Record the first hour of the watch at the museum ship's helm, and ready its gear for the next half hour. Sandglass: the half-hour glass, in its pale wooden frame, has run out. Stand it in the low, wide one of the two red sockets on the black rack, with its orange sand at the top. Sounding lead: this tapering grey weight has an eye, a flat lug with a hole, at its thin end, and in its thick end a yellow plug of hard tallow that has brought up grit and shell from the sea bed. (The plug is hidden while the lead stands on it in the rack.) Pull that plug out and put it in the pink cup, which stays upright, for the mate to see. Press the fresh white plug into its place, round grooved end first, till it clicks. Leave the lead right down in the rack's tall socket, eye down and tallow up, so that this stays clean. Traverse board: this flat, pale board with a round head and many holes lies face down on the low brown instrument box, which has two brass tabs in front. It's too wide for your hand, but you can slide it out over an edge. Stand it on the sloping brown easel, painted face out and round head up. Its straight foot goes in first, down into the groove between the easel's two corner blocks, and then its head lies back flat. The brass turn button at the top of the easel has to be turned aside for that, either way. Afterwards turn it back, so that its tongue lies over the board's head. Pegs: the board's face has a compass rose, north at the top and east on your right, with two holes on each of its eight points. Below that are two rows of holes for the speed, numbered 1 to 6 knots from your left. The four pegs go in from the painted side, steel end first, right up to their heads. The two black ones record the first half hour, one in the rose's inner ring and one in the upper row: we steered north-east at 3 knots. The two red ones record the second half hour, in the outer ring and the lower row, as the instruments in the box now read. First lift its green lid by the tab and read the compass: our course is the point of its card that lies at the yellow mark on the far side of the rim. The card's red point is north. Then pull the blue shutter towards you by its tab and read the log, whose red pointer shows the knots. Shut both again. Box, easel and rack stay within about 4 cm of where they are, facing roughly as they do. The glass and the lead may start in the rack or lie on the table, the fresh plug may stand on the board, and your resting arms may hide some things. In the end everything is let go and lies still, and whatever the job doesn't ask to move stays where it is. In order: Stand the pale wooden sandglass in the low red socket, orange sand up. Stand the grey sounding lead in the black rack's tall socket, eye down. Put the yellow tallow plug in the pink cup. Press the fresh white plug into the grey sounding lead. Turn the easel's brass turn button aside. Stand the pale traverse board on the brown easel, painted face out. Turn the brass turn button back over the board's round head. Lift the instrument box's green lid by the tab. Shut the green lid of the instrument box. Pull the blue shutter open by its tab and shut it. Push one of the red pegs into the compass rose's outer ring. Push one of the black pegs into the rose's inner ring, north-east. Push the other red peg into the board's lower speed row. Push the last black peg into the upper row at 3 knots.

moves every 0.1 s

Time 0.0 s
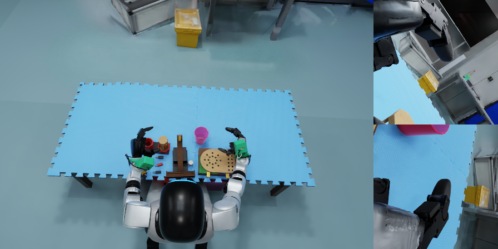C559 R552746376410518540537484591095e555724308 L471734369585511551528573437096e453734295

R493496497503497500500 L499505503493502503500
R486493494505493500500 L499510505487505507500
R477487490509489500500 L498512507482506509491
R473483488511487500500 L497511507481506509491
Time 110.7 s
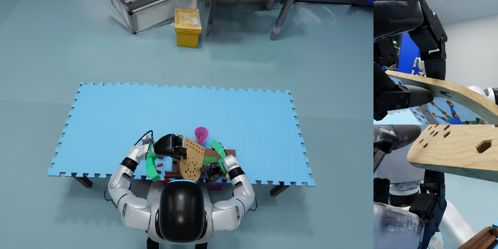C559 R519734330432442455430571513027e563722303 L505716338578562491440578516008e442717310

R500500500500500500505
R500500500499500500505
R500500499499500500505
R500500500500500500505
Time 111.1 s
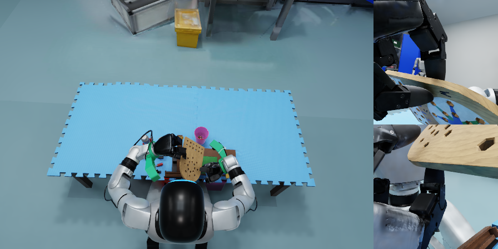C559 R519734330432442456431571513028e563722303 L504716339579561491440579516008e442717310

R500500500500500500505
R500500500500500500505
R505505503500500500505
R511509507500500500505
R516514510500500499505 L496499506495496496495
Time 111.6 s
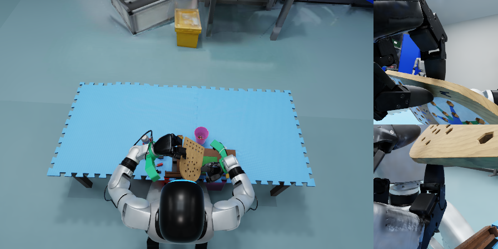C559 R521735331433440456429569512028e563722304 L504716339579561491441579515008e442717309

R519516511501500498505 L492498512489492491495
R523513503502499495505 L489496517485489488495
R526509496503498491505 L488495519485488487495
R520501487498495492505 L488495519485488487495
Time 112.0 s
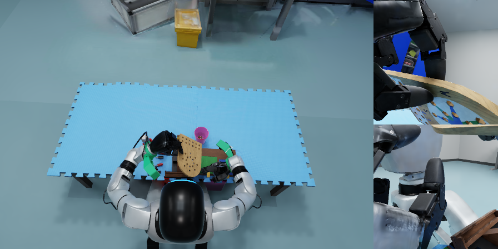C559 R529738332430444455433573513028e564719305 L501715344587549492450587494008e441719307

R512496481493492495505 L487496520484487487495
R505496485493494498505 L487496520484488486495
R502499493496497499505e507491501 L487496520484488487495
R501500499499500499505e504491503 L487497520484488487495
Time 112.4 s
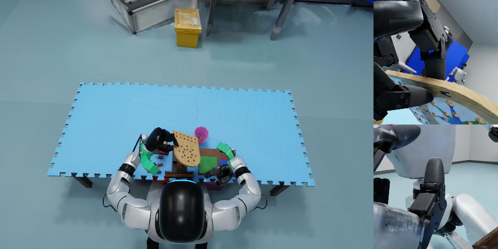C559 R530737327432443453434575504028e567717303 L496714351594534498467589470008e441721305

R502501500499501499505 L488497520484489487495
R501502500499501499505 L489496520485490486495
R501501501500500499505 L489497520485490486495
R502500501501501499505 L487500520483490487495
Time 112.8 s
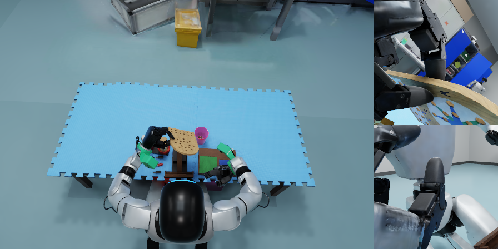C559 R531737327432443454434575503028e568716304 L491713359598519506486585450008e441722304

R501500500501500499505 L486500519483491488495
R500500500501500500505 L485500517483492487495
R500500500500500500505 L484500515483492487495
R500500500500500501505e501495503 L483501514483493488495
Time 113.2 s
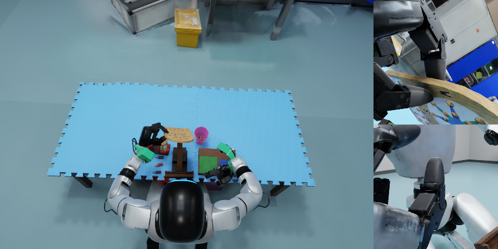C559 R531737327432444454435576504028e568716304 L485714365599507515505573431008e441724302

R500500500500500500505e501494503 L483500512483493488495
R500500500499500500505 L481500512483494488495
R500501500499500500505 L481500511482494488495
R500500500500501500505 L481500510482495489495
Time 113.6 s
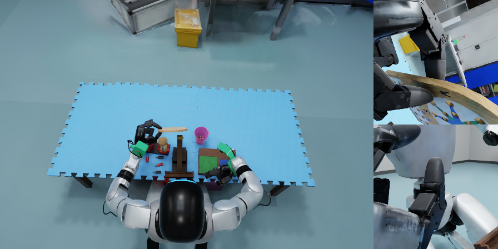C559 R531737327432443454435576504028e568715305 L478715370597496523522553418008e439723300

R500500500500500500505 L482500509482496489495
R500499500500500500505 L483495508482497489495
R500500501500500500505 L483491508481497489495
R500500501500500500505 L483490503480498491495
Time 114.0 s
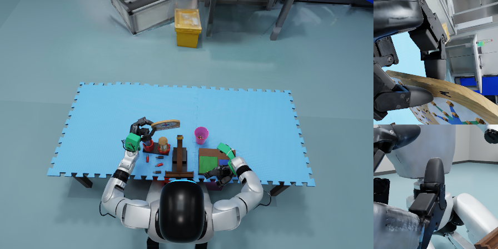C559 R531737327432443454435576503028e568714305 L471714373595490530532529410008e436721298

R500500501500500500505 L484491500479499492495
R500499500500500500505 L482494496479500494495
R500499500500500501505 L480498495478500495495
R500499500500500501505 L479510488479500499495
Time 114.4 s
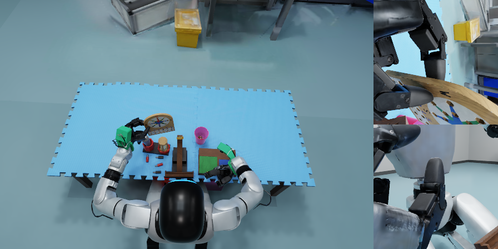C559 R531737327432443454435576504028e568714305 L464714372594492534534501406008e431716296

R500500500500500500505e501495502 L479519482480501503495
R500500500500500500505e501495502 L485517484487502504495
R500501499500500500505 L501517486489504503495
R500502499500500500505 L515521486488506501495
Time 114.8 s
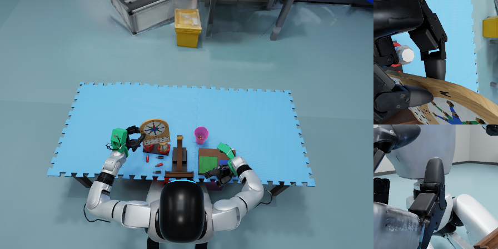C559 R531737327432443454434575503028e569713305 L461721366595500532532483407008e427713292

L515520488489506501495
L521521490489506501495
L527521492490506500495
L534523491489507499495
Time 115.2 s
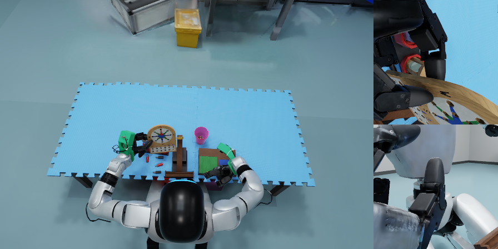C559 R531737327432443454434575503028e569713305 L469728362597503525524470408008e429715293

L523515494493505500495
L522517495492505500495
L524520495490505500495
L529524494488505499495
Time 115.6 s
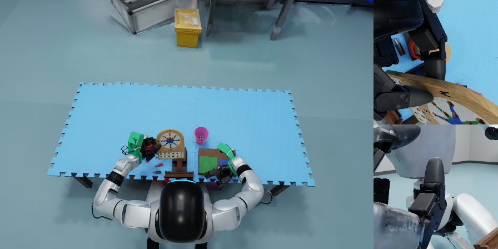C559 R531737327432443454434575503028e569713305 L478735359598503518518458411008e432718295

L524527494488504500495
L520526494489504501495
L515522496491503502495
L511519497492502502495
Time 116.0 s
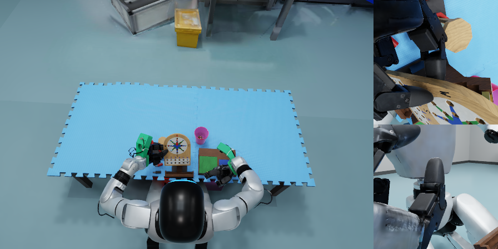C559 R531737327432443454434575503028e569713305 L485743357599505514514447417008e436721298

L508516498492502502495
L506514499493502502495e503498507
Re501495502 L504510499496502502495
Re501495502 L502508498
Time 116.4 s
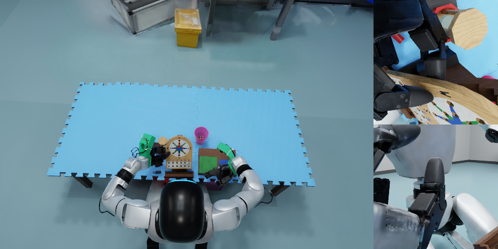C559 R531737327432443453434575504028e569713306 L487747356599508511514440421008e437721300

L501507497
L500507497
L500508496
L501507496501501501495
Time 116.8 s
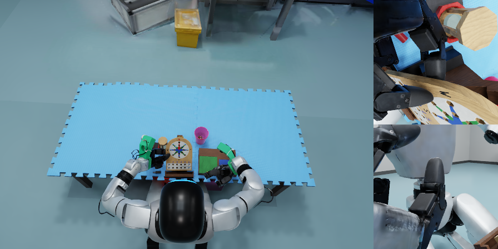C559 R531737327432443454434575503028e569712306 L486749355599507512514439422008e437722299

L501505497
L502503499
L502501500
L502501500
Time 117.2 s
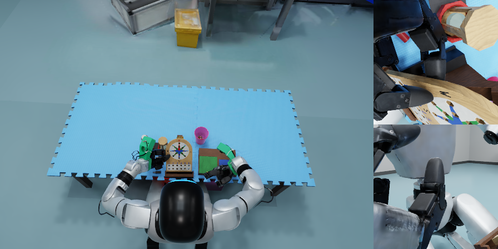C559 R531737327432443454434575503028e569712306 L487750354599507512514439422008e437722298

hold
hold
hold
hold
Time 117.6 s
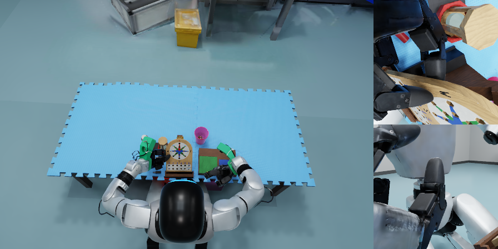C559 R531737327432443454434575503028e569712306 L487750354599508511514440421008e437722298

hold
hold
L500500501
L500499502500500499495
hold
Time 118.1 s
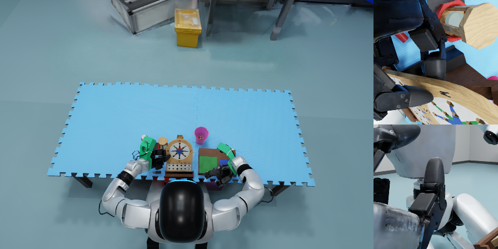C559 R531737327432443454434575503028e569712306 L487750354599507511513440421008e437722298

hold
L500503499
L500506496
L500509495
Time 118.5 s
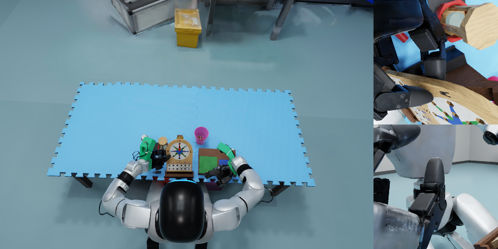C559 R531737327432443454434575503028e569712306 L487751354599507511513440421008e437723298

L500510494499500500495
L500510496497500500495
L499511497495499500495
L499511499492499500495
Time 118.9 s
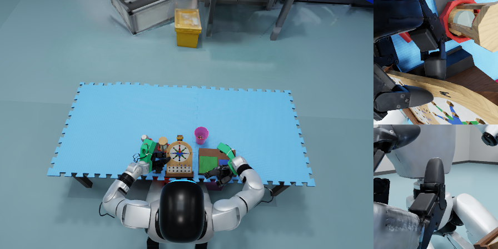C559 R531737327432443454434575503028e569712306 L487754353599507511513438423008e438723298

L500508502490500500495
L499508503489500500495
L499509503488500500495
L499509503488500500495
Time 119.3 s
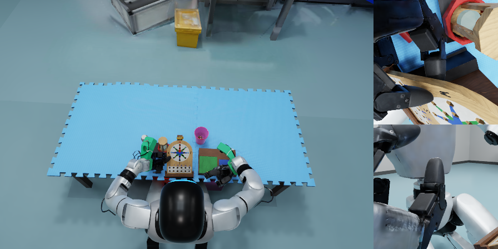C559 R531737327432443454434575503028e569712306 L487756354599508510513430430008e439723301

L499508503488500500495
L498506501491499500495
L498505499495499500495
L499503499
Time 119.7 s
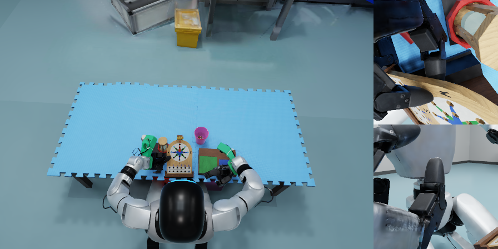C559 R531737327432443454434575503028e569712306 L487758355599509509513425436008e441722304

hold
hold
hold
hold
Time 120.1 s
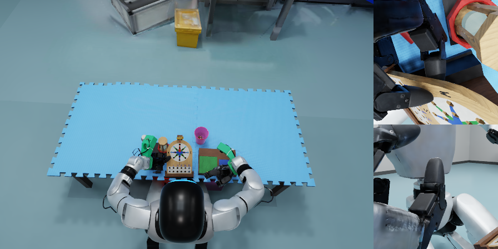C559 R531737327432443454434575503028e569712306 L487758355599509510513424436008e441722304

hold
hold
hold
L500500500500500500528
L500500500500500500528
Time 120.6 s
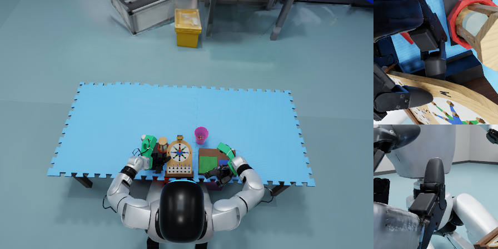C559 R531737327432443454434575503028e569712306 L487758355599510510514424436012e441722304

L500500500500500500522
L500499499500500500515
L500499499500500500511
L500499499500500500508
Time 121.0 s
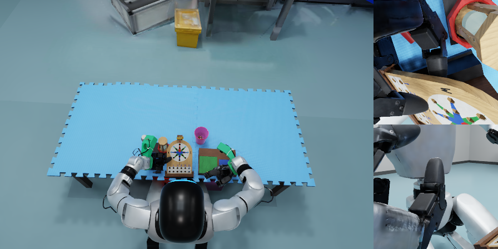C559 R531737327432443454434575503028e569712306 L487758355599510510514424436024e441722304

L499500500500500500506
L499500500500500500506
L499500500500500500505
L499500500500500500505
L499501500500500500505
L499501500500500500505
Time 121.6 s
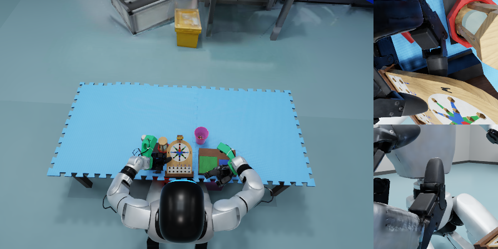C559 R531737327432443454434575503028e569712306 L487758355599509510513424436026e441722304

L499501500500500500505
L499501500500500500505
R502500503507498499505 L492500499500500501505
R503500505514495498505 L485499498500500501505
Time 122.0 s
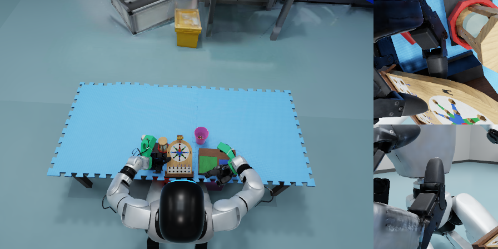C559 R531737328433445451434575506028e569712306 L485758355599509510513424436026e440721303

R505502507520493496506 L479498498500500501505
R505503507521493496506 L480497497
R505503507522493496507 L480494497501501501500
R505502508522493497507 L480492496502501502500
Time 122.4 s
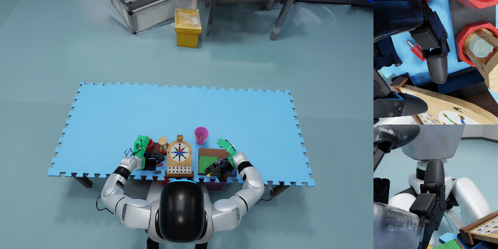C559 R532738330435459436436575517029e569710307 L479757354599510510514424436026e437719302

R505501508522492497507 L487481495506504506500
R505501509521492497506 L493472494510505510500
R505501509521492497506 L504466497514506513500
R506501510521492497506 L512464500515507513500
